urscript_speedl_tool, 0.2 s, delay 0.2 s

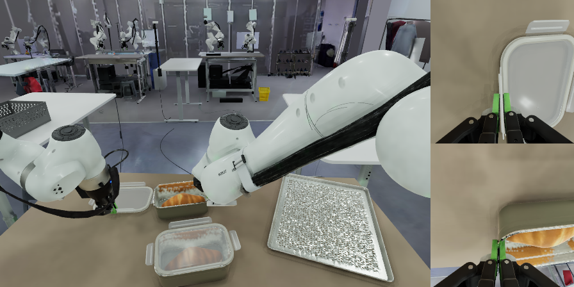R -22 514 676, -19 91 38, -98 -14 -16, 4. L -339 545 636, -1 94 33, -3 -33 94, 4. Camera 573, 0 44 90, 100 1 0

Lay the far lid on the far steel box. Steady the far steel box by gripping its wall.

speedl(in_tool([0.000, 0.000, 0.000, 0.00, 0.00, 0.00]), a=5) # right
rq_move(254) # right
speedl(in_tool([0.018, 0.048, -0.163, 0.00, 0.02, 0.00]), a=5) # left
rq_move(255) # left
